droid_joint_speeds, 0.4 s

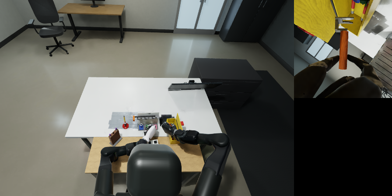R joints -89 -49 105 -11 -81 -4 19, 549 -158 156, 92 -24 -32, 1 81 -58, 15, tips 5 102 174, 6 138 191, -8 97 125, -27 96 127, -46 98 126. L joints -58 21 -74 7 109 4 -35, 545 19 100, 73 32 -60, 40 -91 0, 20, tips 36 100 156, 39 145 166, 38 104 106, 57 107 99, 74 111 95. Camera -47 37 1144, 66 0 -75, 3 -100 3

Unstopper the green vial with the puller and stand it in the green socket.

[0.08, -0.52, -0.12, -0.22, 0.00, 0.19, -0.82, 1.00, 0.000, 0.000, 0.000, 0.000, 0.000, 0.000, 0.000, 0.000, 0.000, 0.000, 0.000, 0.000, 0.000, 0.000, 0.000, -0.03, -0.46, 0.13, 0.79, 0.04, 0.13, -0.25, 1.00, 0.000, 0.000, 0.000, 0.000, 0.000, 0.000, 0.000, 0.000, 0.000, 0.000, 0.000, 0.000, 0.000, 0.000, 0.000]
